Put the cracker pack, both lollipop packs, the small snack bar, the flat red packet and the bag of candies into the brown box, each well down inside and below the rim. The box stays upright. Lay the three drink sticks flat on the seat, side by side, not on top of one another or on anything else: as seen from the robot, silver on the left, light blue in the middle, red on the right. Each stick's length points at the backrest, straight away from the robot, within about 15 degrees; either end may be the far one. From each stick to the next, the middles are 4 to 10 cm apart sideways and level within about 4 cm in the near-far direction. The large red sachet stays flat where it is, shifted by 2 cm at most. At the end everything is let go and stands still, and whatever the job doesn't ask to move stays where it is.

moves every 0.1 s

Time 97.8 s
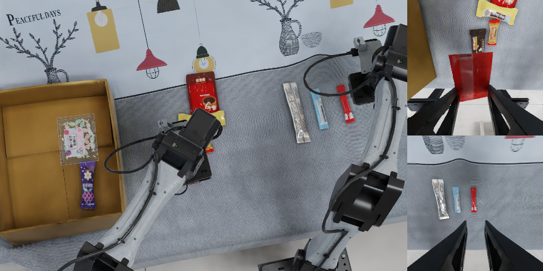C577 R583822351496599516598500521032 L485821304503600502597497524049

L459482490500505503500
L455486489500506503500
L446486489501505503500
L457485491502504502500
L459486490503505502500
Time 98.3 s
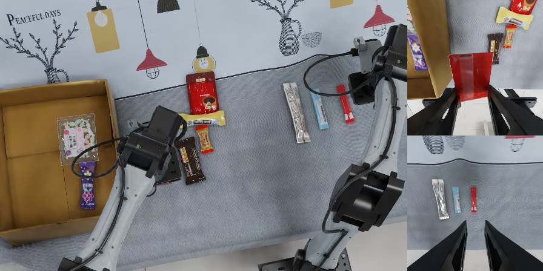C577 R583822351496599516598500521032 L470818303502600502597498523049

L458489490502506502500
L449492490502505502500
L460490493502505502500
L462491492503506502500
L461492491503507502500
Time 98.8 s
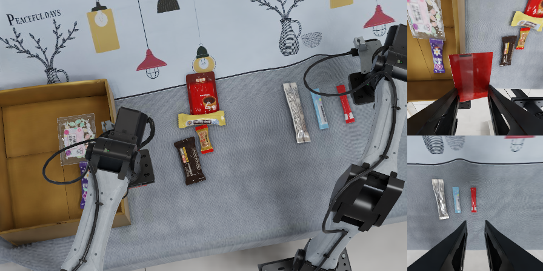C577 R583822351496599516598500521032 L456818302501600502598498521049

L452493490503506502500
L462491493503505501500
L464491494504506501500
L462493493504507501500
L454493492504506501500
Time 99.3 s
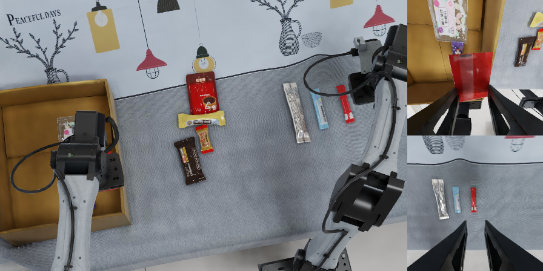C577 R583822351496599516598500521032 L440818300501600501598499521049

L466492494504506501500
L469495495505507501500
L466498495505507501500
L457500495505506501500
L466497498506505501500
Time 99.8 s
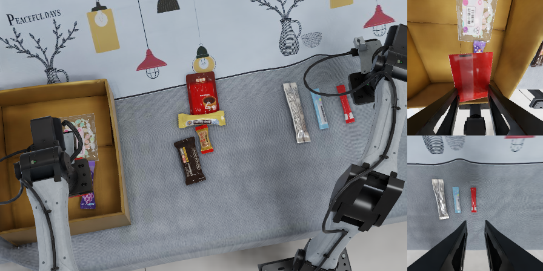C577 R583822351496599516598500521032 L425819297500600501598500520049

L470504500506507501500
L470512500506507501500
L463518499505506501500
L472512502506505501500
L478518506506506501500
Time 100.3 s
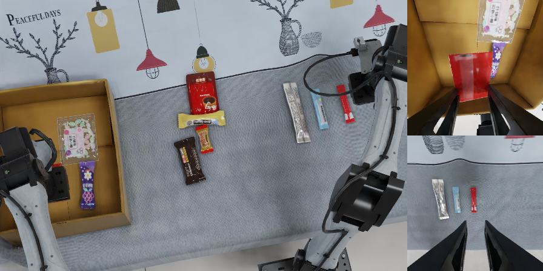C577 R583822351496599516598500521032 L413824295499600502598500518049

L482528506505506501500
L480535504504505500500
L482535506505504500500
L486529509506504501500
L490523510507503501500
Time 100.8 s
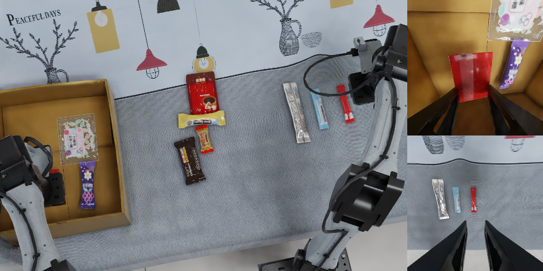C577 R583822351496599516598500521032 L409838295500600502599500515049

L492515510506503501500
L493512508506502501500
L494511507505502500500
L496512505504501500500
L496511504504501500500
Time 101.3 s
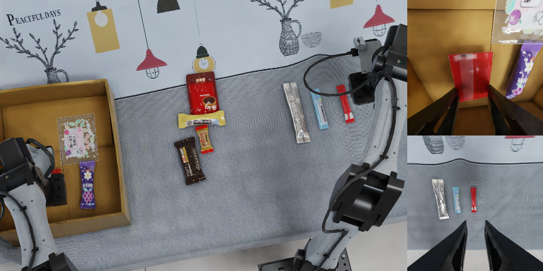C577 R583822351496599516598500521032 L408843295499600503599500514049

L496508504504501500500
L496507504504501500500
L496507504504501500500
L496509503503501499500
L497507503503501499500
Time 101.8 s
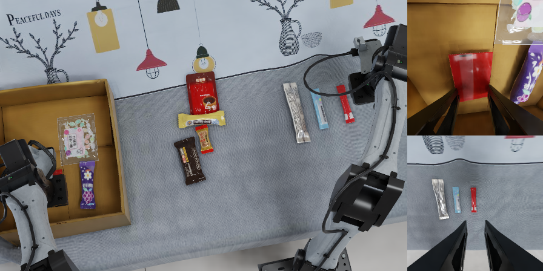C577 R583822351496599516598500521032 L408846296499600504599501514049

L496504503503501499500
L497502502503501500500
L497501502503501500500
L497501502503501500500
L497500502
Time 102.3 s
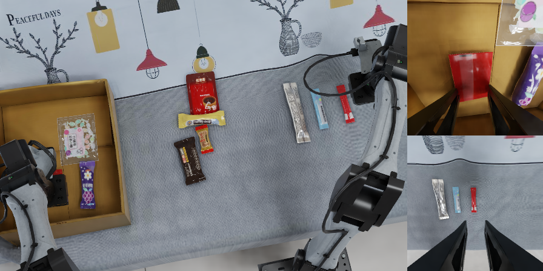C577 R583822351496599516598500521032 L408847296499600504599501514049

L497500502
L497500501
L497500501
L497500501
L497500501
L497500501
L497500501
L497500501
L497500501
L497497501
L498495501
L497494501502501500521
